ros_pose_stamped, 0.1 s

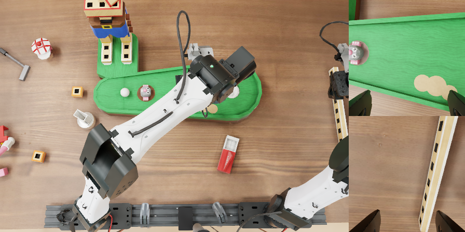R 324 -435 127, 3 -5 -100, 8 -100 5, 51. L 332 -26 169, 40 18 -90, 12 -98 -14, 72. Camera 32 22 907, 28 1 -96, -1 -100 -1
right_pose: {position: {x: 0.3240, y: -0.4355, z: 0.1273}, orientation: {x: 0.999, y: 0.040, z: 0.013, w: 0.025}}
right_gripper: {position: 0.0507}
left_pose: {position: {x: 0.3319, y: -0.0257, z: 0.1693}, orientation: {x: -0.973, y: -0.045, z: -0.211, w: 0.082}}
left_gripper: {position: 0.0716}

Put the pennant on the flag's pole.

right_pose: {position: {x: 0.3127, y: -0.4660, z: 0.0965}, orientation: {x: 1.000, y: 0.011, z: 0.003, w: 0.007}}
right_gripper: {position: 0.0501}
left_pose: {position: {x: 0.3038, y: -0.0494, z: 0.1490}, orientation: {x: -0.984, y: 0.006, z: -0.163, w: 0.069}}
left_gripper: {position: 0.0719}
